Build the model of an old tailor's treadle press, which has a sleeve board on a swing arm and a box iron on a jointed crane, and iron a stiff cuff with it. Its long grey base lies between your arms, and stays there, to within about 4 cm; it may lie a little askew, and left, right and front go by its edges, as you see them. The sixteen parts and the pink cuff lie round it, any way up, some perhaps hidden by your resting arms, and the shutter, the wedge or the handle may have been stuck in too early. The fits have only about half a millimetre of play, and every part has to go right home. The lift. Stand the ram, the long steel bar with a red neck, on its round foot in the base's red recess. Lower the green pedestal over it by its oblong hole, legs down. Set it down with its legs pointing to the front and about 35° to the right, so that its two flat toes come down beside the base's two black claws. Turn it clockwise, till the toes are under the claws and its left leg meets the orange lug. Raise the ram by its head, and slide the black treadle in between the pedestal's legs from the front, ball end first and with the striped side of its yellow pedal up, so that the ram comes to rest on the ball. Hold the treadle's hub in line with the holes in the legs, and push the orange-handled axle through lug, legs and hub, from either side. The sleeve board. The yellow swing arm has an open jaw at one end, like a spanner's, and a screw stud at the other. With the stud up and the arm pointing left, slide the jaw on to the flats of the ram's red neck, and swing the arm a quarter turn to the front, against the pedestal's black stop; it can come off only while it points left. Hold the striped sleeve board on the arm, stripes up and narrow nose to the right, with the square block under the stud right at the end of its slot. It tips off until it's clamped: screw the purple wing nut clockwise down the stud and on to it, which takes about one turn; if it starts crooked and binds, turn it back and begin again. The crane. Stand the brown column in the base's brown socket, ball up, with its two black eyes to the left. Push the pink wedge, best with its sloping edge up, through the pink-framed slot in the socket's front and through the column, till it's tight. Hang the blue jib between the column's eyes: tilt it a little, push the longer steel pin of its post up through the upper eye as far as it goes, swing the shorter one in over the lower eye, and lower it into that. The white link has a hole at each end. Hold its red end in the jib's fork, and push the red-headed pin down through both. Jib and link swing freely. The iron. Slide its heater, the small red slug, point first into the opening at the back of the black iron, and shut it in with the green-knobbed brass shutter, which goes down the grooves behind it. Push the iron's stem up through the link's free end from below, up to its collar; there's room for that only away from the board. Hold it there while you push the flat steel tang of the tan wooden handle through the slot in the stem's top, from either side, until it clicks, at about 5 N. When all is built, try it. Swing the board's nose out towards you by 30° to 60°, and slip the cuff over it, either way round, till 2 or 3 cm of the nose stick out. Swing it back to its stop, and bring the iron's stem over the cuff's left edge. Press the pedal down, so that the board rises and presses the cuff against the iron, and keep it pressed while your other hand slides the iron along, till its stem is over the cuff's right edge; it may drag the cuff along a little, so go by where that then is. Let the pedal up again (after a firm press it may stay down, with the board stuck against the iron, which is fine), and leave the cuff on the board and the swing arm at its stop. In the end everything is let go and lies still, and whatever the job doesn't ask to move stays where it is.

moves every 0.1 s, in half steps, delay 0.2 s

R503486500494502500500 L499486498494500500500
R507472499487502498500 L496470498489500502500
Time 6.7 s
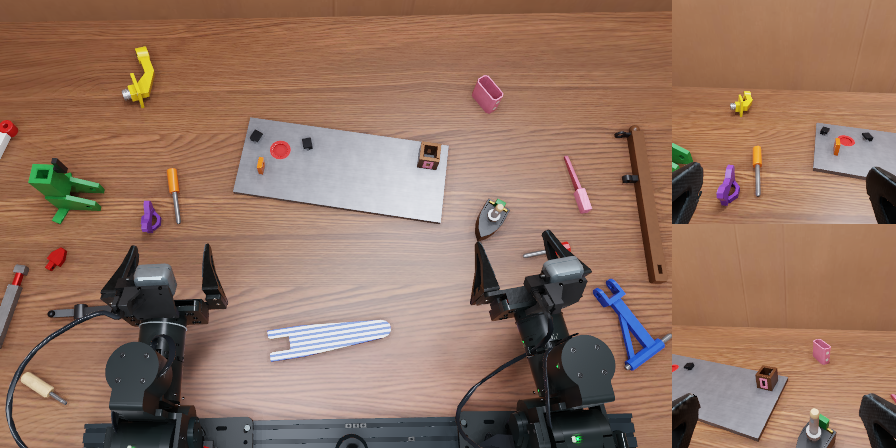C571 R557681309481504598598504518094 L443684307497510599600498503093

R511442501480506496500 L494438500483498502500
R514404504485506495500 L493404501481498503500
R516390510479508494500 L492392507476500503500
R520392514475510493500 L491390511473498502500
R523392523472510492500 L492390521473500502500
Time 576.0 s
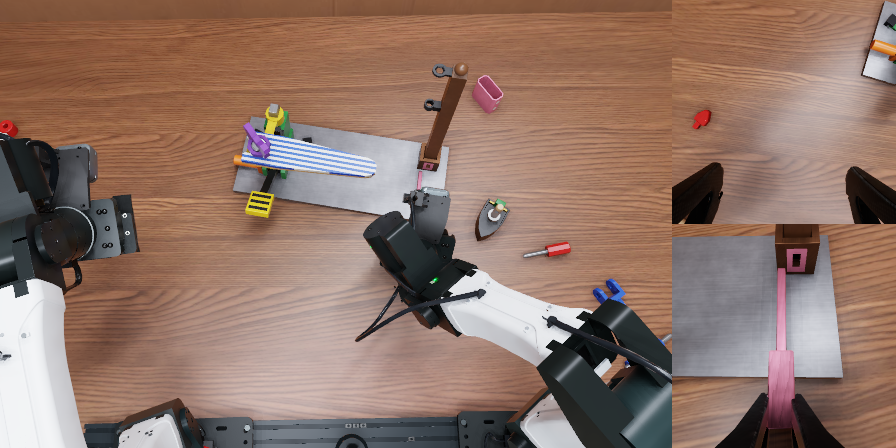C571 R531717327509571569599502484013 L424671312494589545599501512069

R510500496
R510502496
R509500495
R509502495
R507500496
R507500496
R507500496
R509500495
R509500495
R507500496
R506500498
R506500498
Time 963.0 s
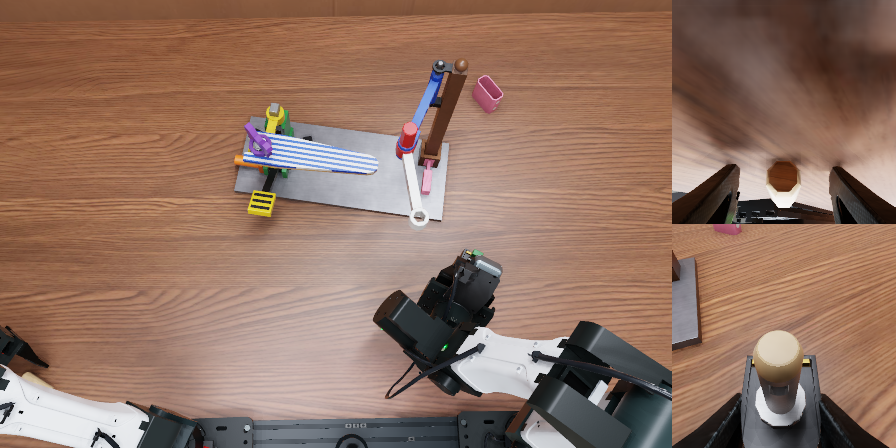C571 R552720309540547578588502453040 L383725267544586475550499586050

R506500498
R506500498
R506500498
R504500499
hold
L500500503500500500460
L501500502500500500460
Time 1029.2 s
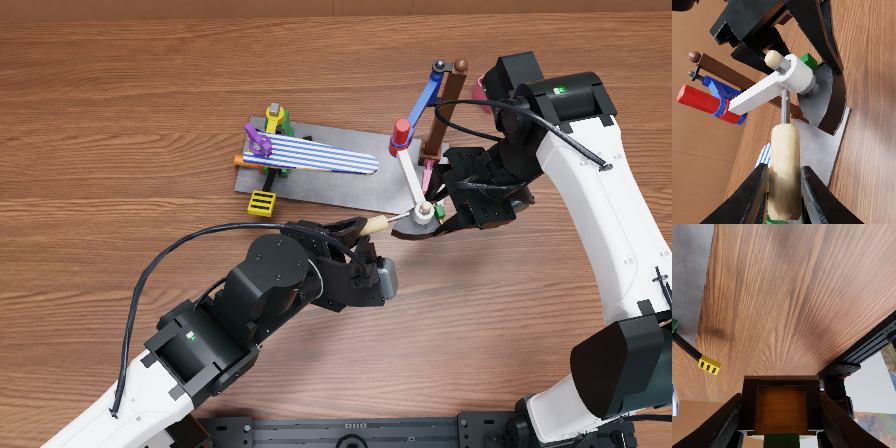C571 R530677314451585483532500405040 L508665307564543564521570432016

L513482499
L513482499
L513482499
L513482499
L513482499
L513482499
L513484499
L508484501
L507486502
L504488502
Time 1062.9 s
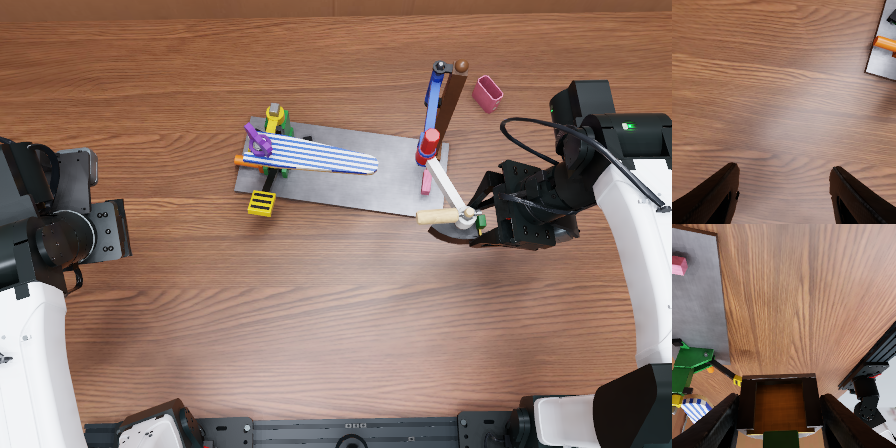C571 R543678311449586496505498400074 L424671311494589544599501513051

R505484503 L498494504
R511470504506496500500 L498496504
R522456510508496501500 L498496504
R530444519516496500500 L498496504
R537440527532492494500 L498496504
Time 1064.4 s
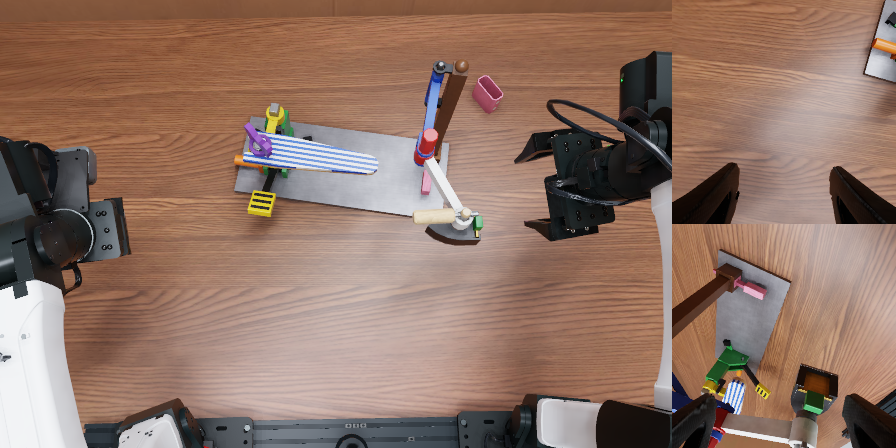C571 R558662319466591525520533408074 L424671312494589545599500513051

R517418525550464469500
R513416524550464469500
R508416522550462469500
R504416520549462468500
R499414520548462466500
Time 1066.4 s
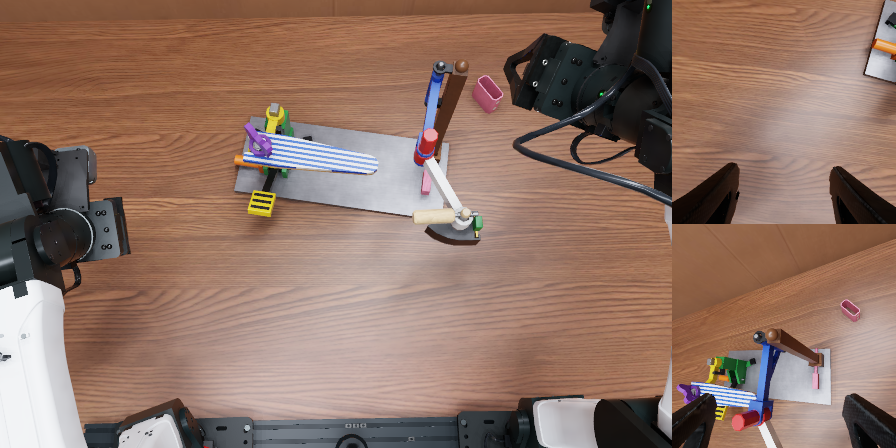C571 R551629340474568569593537499074 L424671312494589545599500512051

R455448515533456465500
R451452517533456465500
R449456515535456467500
R447460515533454468500
R445466513532454467500
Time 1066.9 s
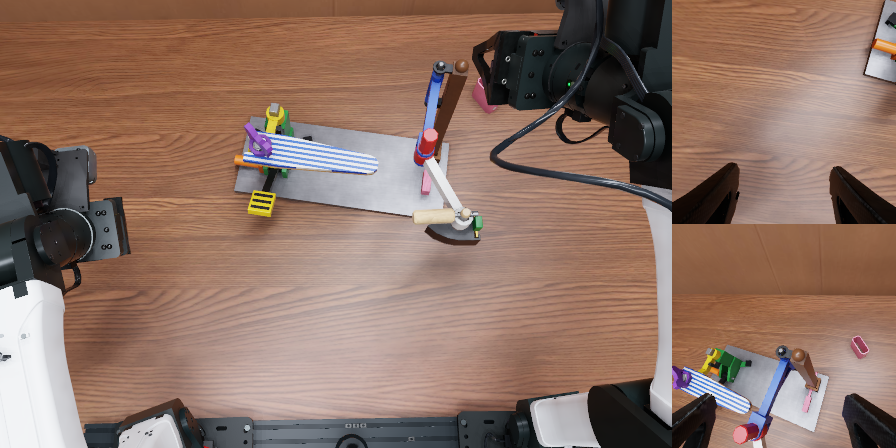C571 R541626344468564570595519527074 L424671312494589545599500512051

R440472513530452468500
R437476513530452468500
R434480510529452469500
R431484510527450471500
R427494508526450472500
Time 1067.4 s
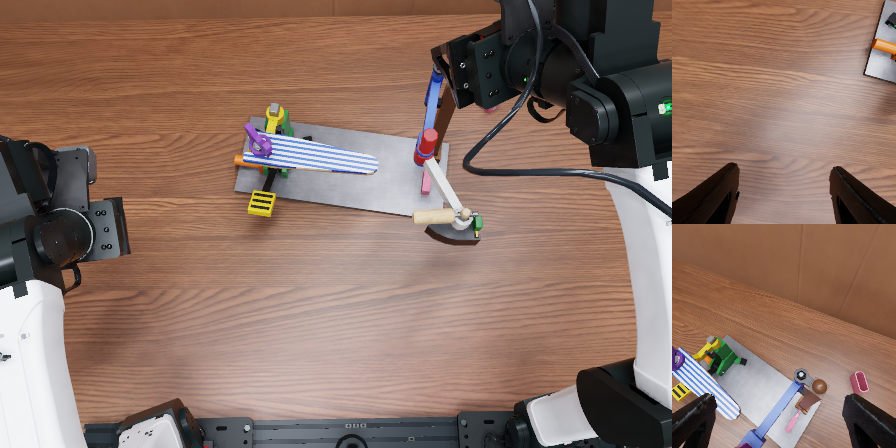C571 R530628348461563567586499551074 L424671312494589545599500512051

R423500506523448475500
R423512501520448477500
R422520499516446478500
R442508495515456484500
R442518492509458486500
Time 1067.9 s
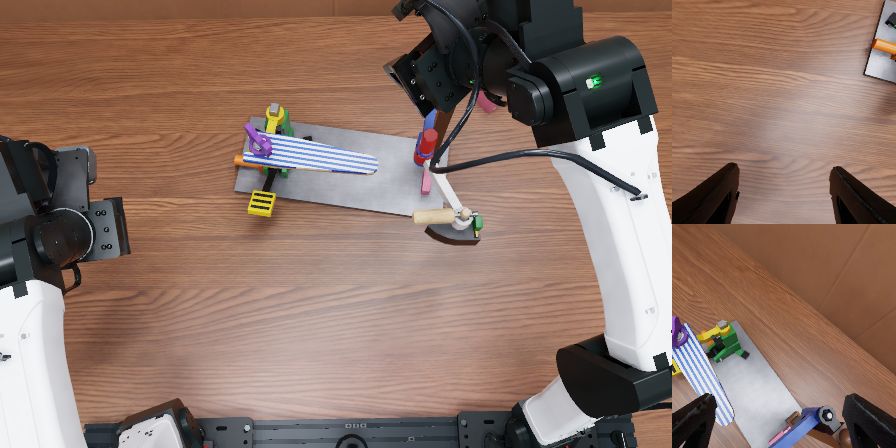C571 R517636351454567559567483572074 L424671312494589545599500512051

R441522488508458488500
R441524488506460489500
R441538485502460490500
R444548482498460491500
R447554480495460491500
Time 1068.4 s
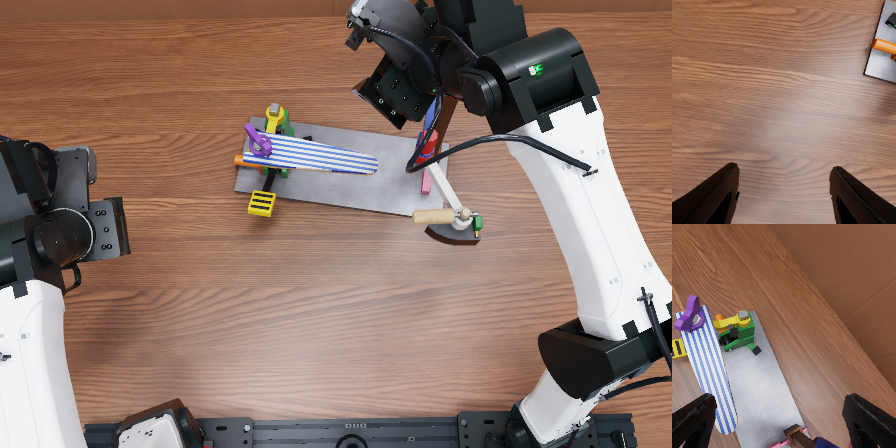C571 R508645350450572548550478584074 L424671312494589545599500512051

R448564477492462491500
R452568473488464492500
R455564470488464492500
R461560470486468493500
R466552471486470496500
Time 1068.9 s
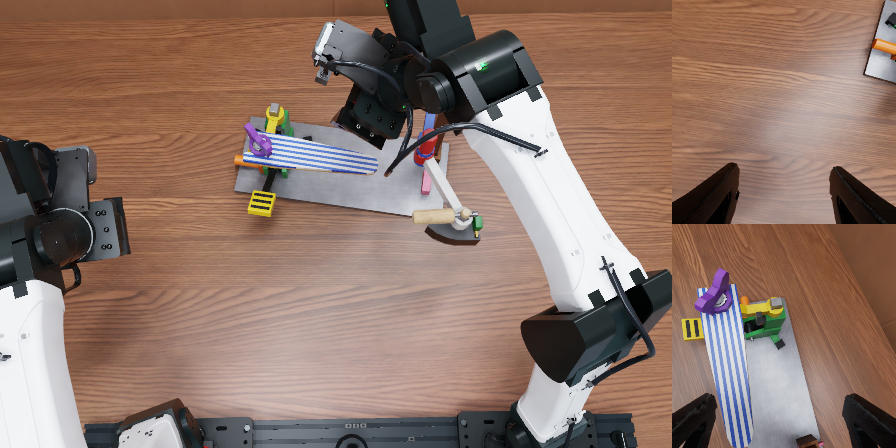C571 R501660347449580533534483593074 L424671312494589545599500512051

R471542473487474498500
R475528477490478501500
R477522477494480502500
R479516479495482504500
R479514479497484505500
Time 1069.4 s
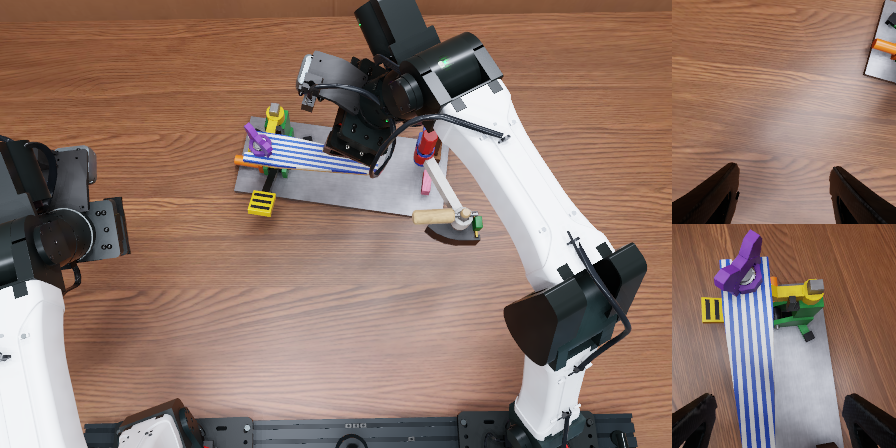C571 R498670344451585520525491596074 L424671312494589545599500512051

R478506484498484507500
R480500486500486506500
R480498486500486506500
R480504486498486504500
R481508485497486505500
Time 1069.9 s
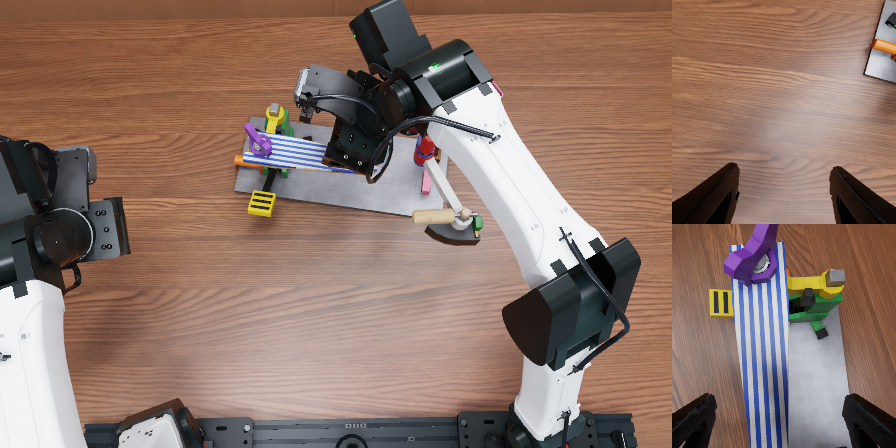C571 R497674342452586517523494597074 L424671312494589545599500512051

R482508486497486505500
R484502488498486507500
R484496490501486507500
R484492490501488507500
R483492493502488506500
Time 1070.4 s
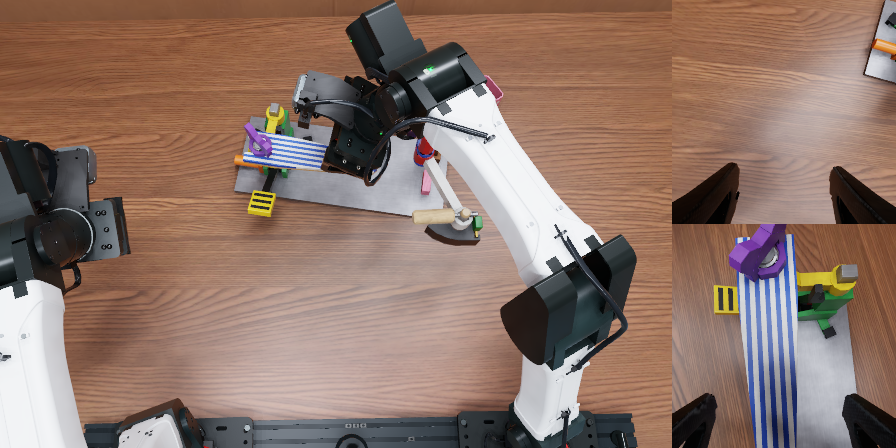C571 R497676341452587514522496598074 L424671312494589545599500512051

R483490493502488506500
R483490493501488507500
R483490493502488506500
R483490493502488506500
R483488493502488506500
R483488493502488506500
R483488493504488507500
R483486493504488507500
R485486492504488507500
R485486492504488507500
R485486492504488507500
R485486492504490507500
R485486492504490507500
R488486492502490506500
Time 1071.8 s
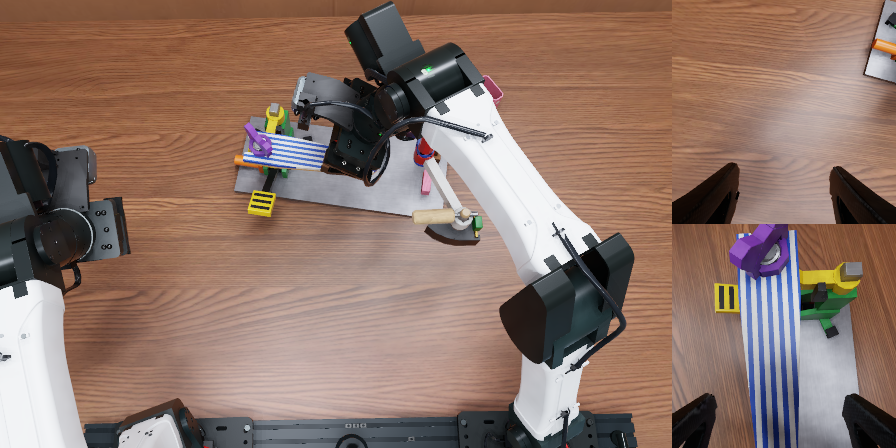C571 R497677341452587513521497598074 L424671312494589545599500512051

R489484494502492506500
R488484495502492506500
R489484494502492506500
R488484495502492506500
R488484495502492506500
R489484494502492506500
R489484494502492506500
R483504499501494504488
R479520503501498502488
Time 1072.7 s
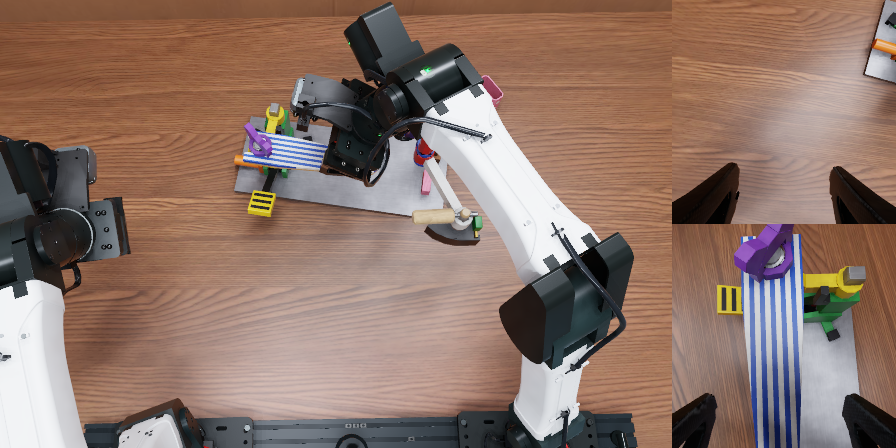C571 R496677341452587513520497598074 L424671312494589545599500512051

R480522502501498502494
R477528499498496501500
R476526503
R474522501
R477522499500496500500
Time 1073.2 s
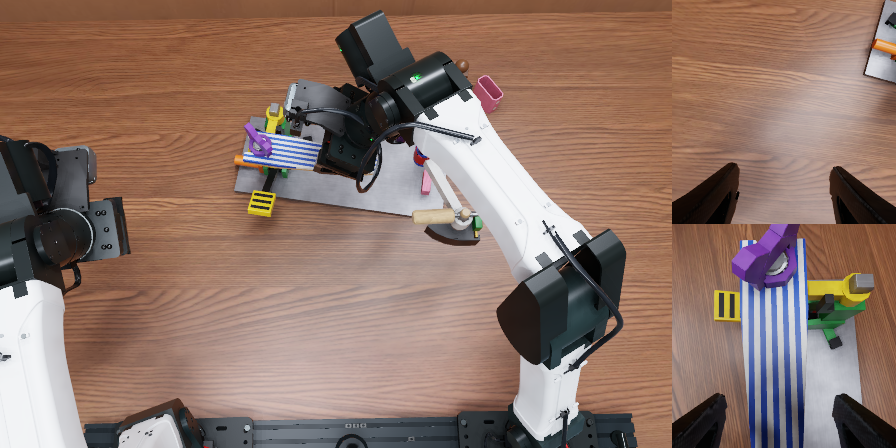C571 R493681342450586513518496598063 L424671312494589545599500512051

R482518500
R483516502
R486514502
R487516501
R487516503
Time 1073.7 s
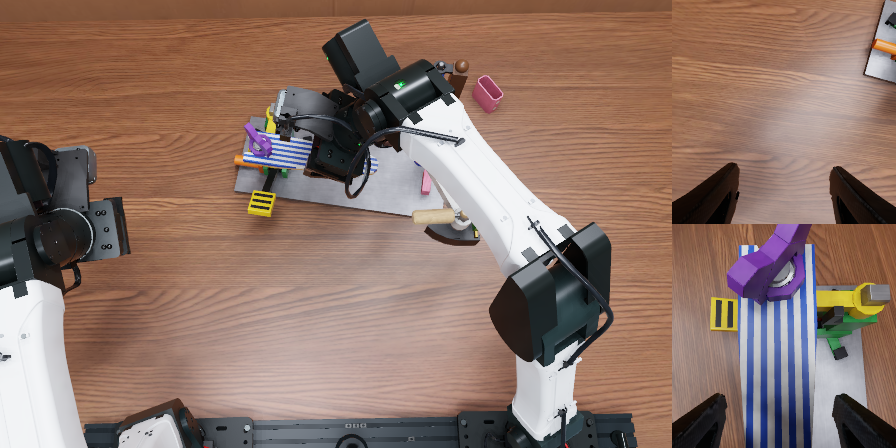C571 R490684342450586513517496598063 L424671312494589545599500512051

R489516502
R490512501
R493506501
R493502501
R494502502
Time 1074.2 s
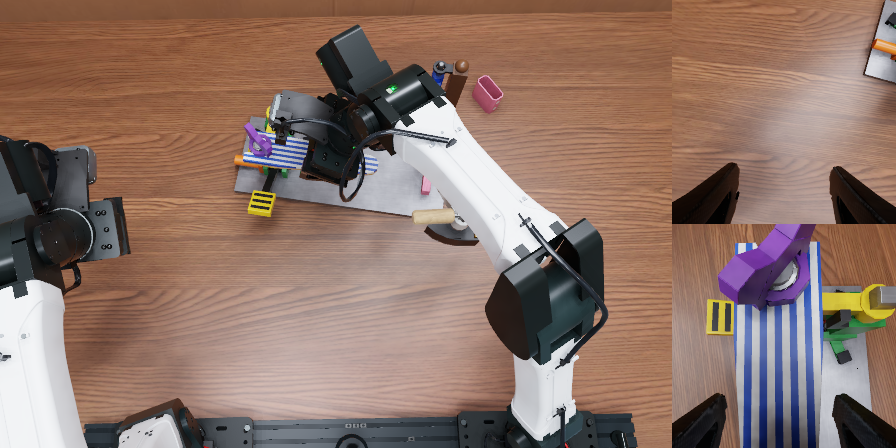C571 R488686342450586512517496598063 L424671312494589545599500512051

R494500502
R496500501
R496500501
R496500501
R496500501
R496500501
R496500501
R496500501
R496500501
hold
R498496501
R498496501
R498496501
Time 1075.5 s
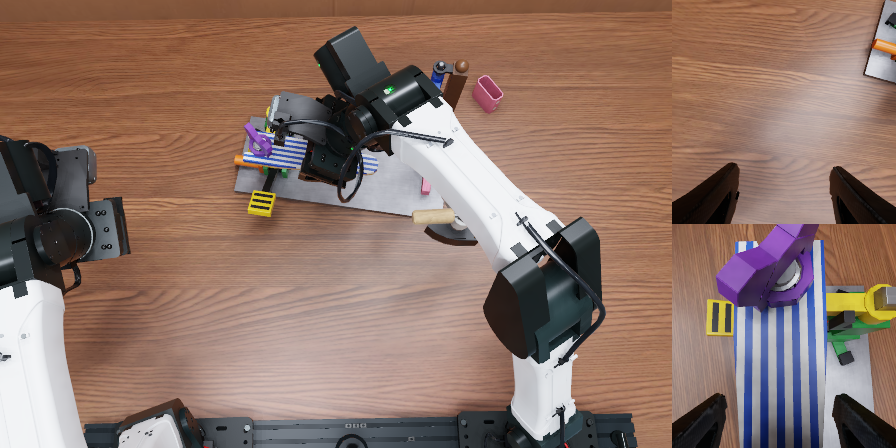C571 R488687342450586512517496598063 L424671312494589545599500512051

R498496501
R498496501
R498496501
R498496501
R498496501
R498496501
R498496501
R498496501
R498496501501498502484
R498496501501498502484
R500496503501498502493
R500496503
R500496503
R500496503
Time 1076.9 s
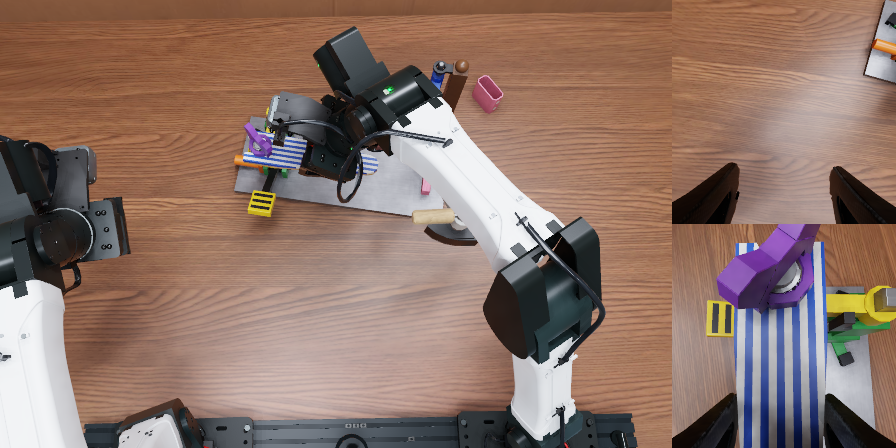C571 R488687342450586512517496599047 L424671312494589545599500512051

R493496498501508502500
R485496495500518503500
R481498487497528500500
R484498482496536498500
R487490485497540500500
R488484484496542501500
R487476482497544503500
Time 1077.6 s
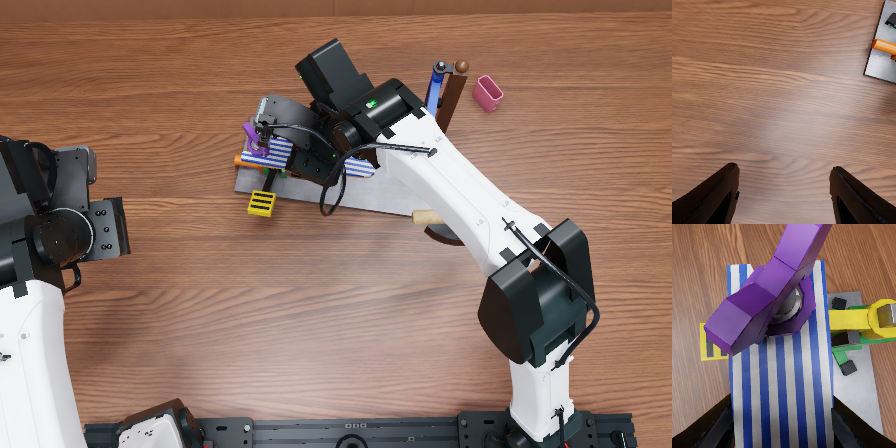C571 R482690342452586519529495596047 L424671312494589545599500512051

R484476482498544504500
R483476483498544504500
R484476485498544504500
R484474488498542504500
R481474487500538506500
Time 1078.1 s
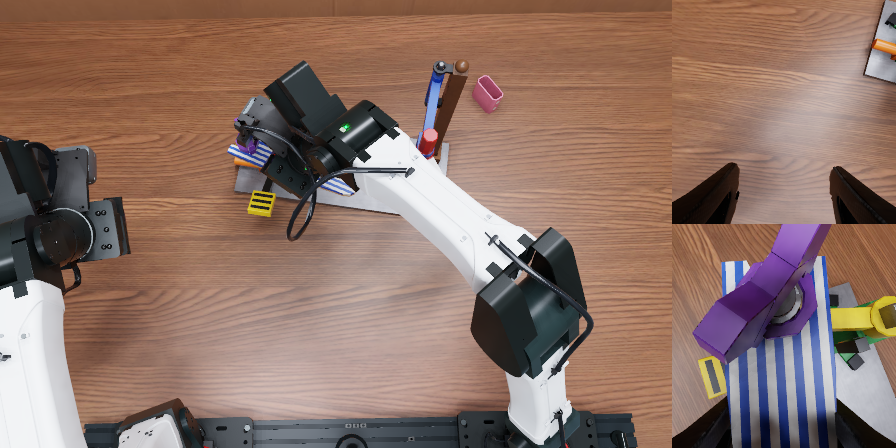C571 R477690341459586530551495586047 L424671312494589545599500512051

R484474490500532506500
R482474495500530506500
R482476497500528506500
R484482500500526506500
R487488503500524503500
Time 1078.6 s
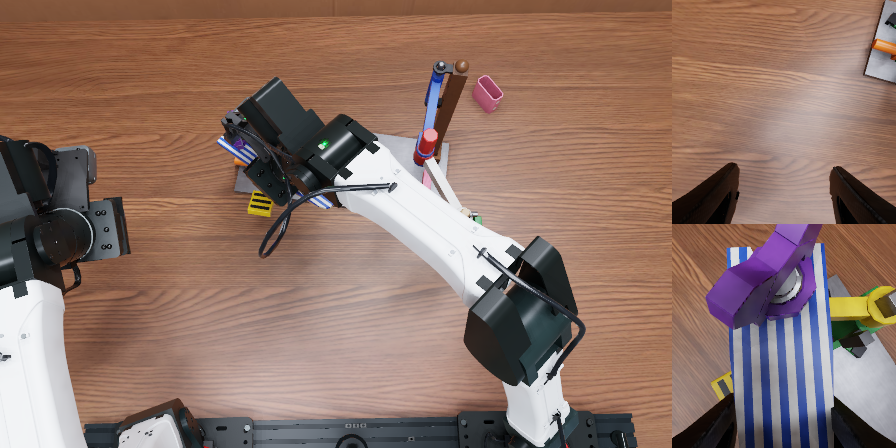C571 R474688339464586537566495575047 L424671312494589545599500512051

R490488504500522503500
R491488502501518502500
R497490503501512502500
R498490501501508502500
R498490501501506502500
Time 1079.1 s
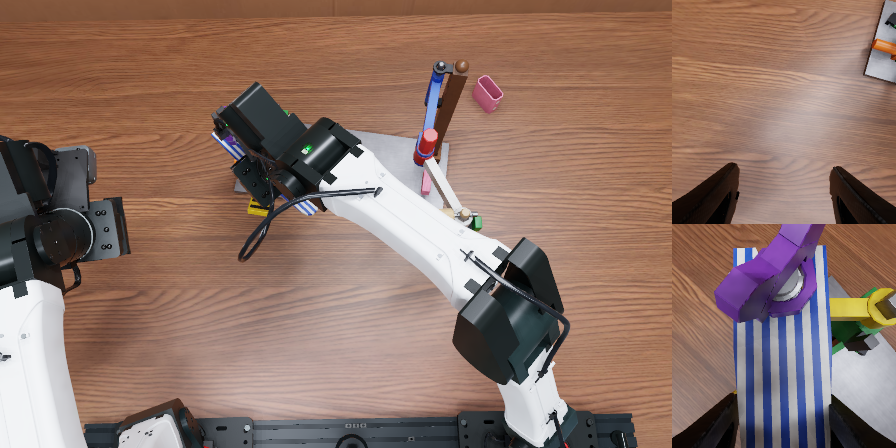C571 R472688339468586540573496568047 L424671312494589545599500512051

R498490501
R498490501
R498490501
R498490501
R498490501
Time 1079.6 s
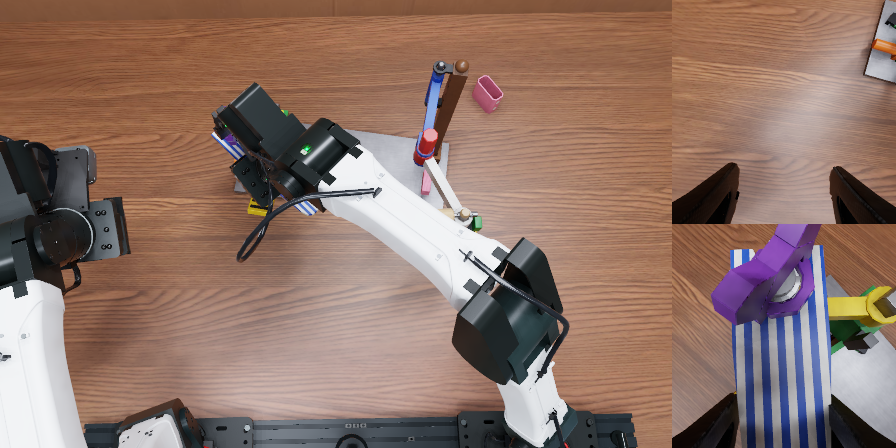C571 R472688339468586540574497567047 L424671312494589545599500512051

R500492500
R501494502
hold
hold
hold
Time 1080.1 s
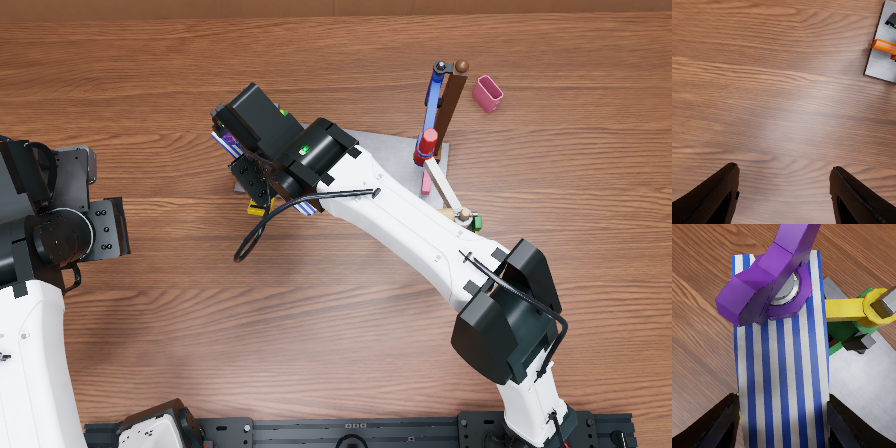C571 R471687339468586541575496566047 L424671312494589545599500512051

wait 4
R500500500500500500523
R500500500500500500523
R500500500500500500510
hold
R505490496
R508480491
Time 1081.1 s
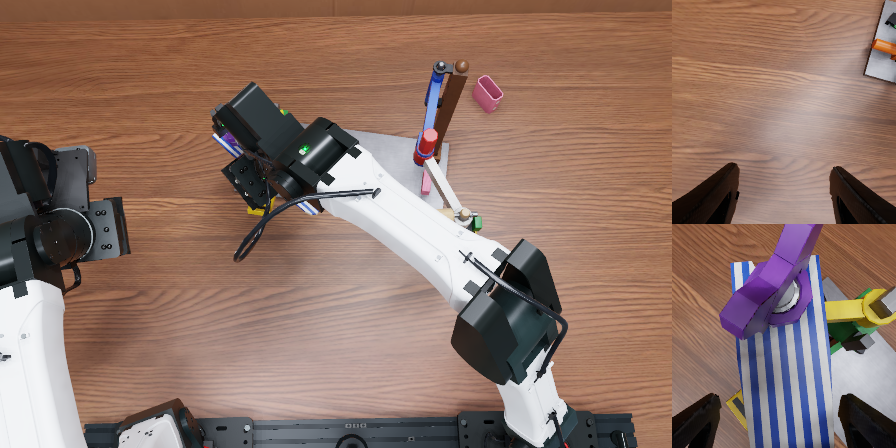C571 R471687339468586541575496566070 L424671312494589545599500512051

R512466484
R515450481
R523422477505500506500
R530394476508500509500
R545370482509502511500
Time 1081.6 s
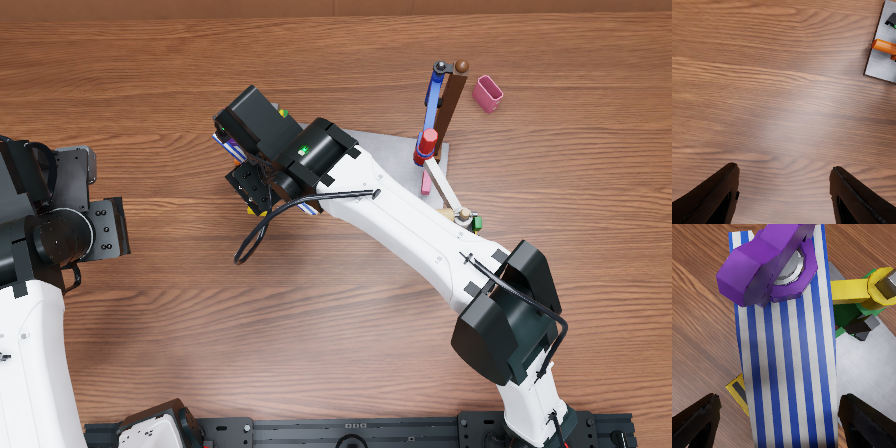C571 R474687336472589537574496567070 L424671312494589545599500512051

R558362487509502511500
R575368498508502509500
R590376509505502506500
R602388520504502505500
R602396522505500506500
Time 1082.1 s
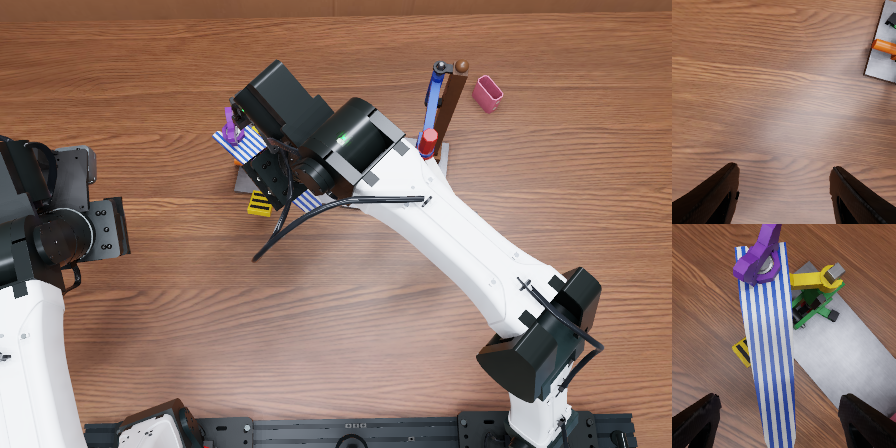C571 R484668332473588538576495565070 L424671312494589545599500512051

R594414522504498507500
R585428518504496507500
R575442516502494506500
R574456515501492504500
R574470520501492504500
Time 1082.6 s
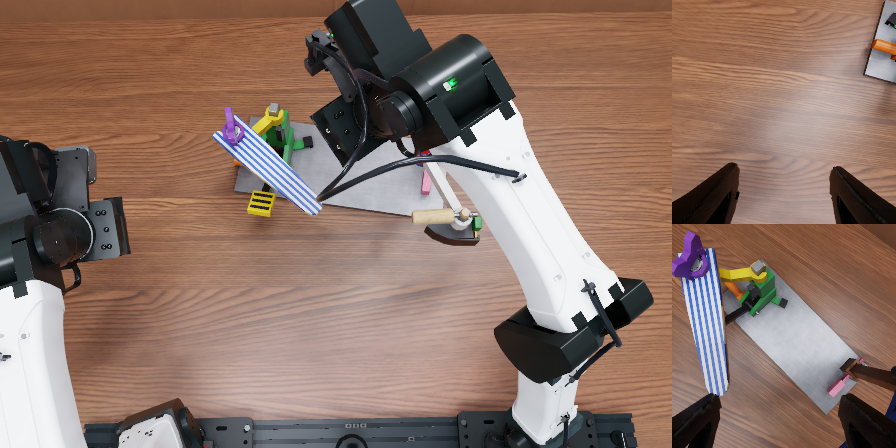C571 R507650338475588540580495560070 L424671312494589545599500512051

R574484523498494501500
R574492523497494503500
R572496525498494504500
R572506525497494503500
R572514522497494503500
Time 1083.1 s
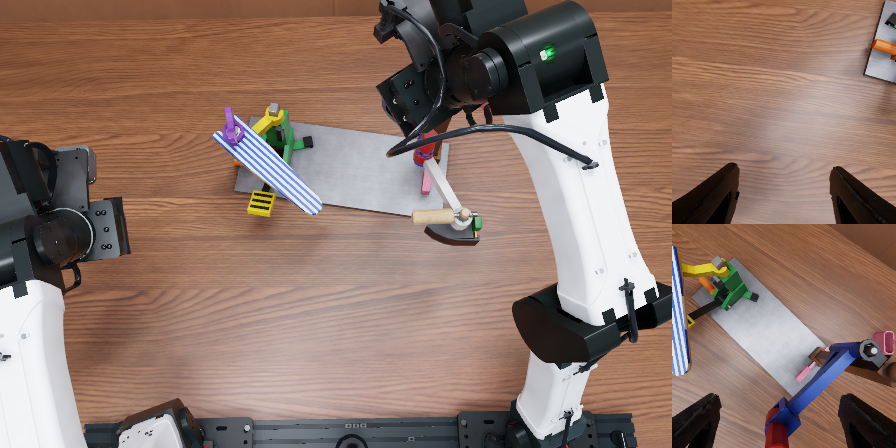C571 R524645344475588541582496558070 L424671312494589545599500512051

R572522522497492503500
R571528520497492503500
R568526517498492504500
R566526514502494506500
R563526514502494506500
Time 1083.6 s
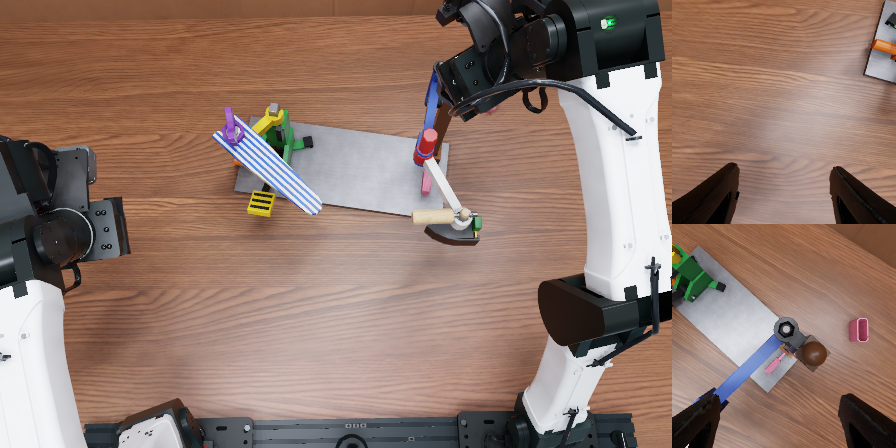C571 R541651351477589539583497556070 L424671312494589545599500512051

R559532510502494506500
R554538514502492506500
R552544513502494506500
R546548516502494506500
R543552516502494506500
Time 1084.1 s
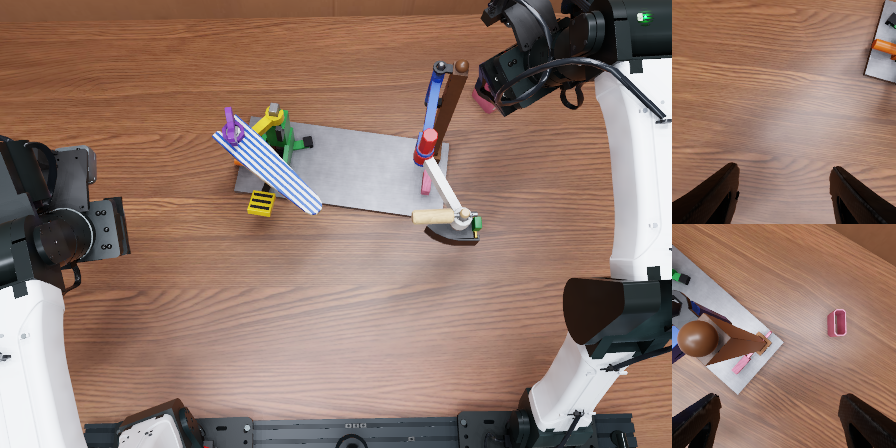C571 R555661358477589540584497554070 L424671312494589545599500512051

R539554517502494506500
R536562519502494506500
R531570520501494507500
R528580520498494507500
R525590523495494507500
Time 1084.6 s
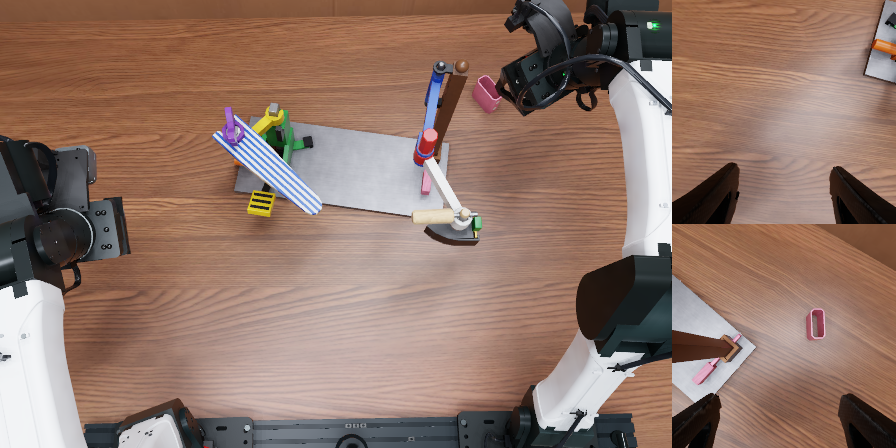C571 R564671365477586545584495553070 L424671312494589545599500512051

R522600526492496507500
R521600524492496507500
R518600524492496507500
R515598524492496507500
R510580515492496507500
